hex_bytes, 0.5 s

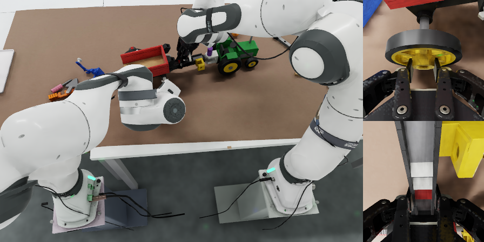R -7 845 696, -33 94 -9, 25 0 -97, 33. L -136 851 507, -35 77 54, 93 21 30, 35. Camera 914, 0 90 44, 100 0 0

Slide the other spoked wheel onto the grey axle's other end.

800800800800800800FE980B8007FE7EF7F780CFFE
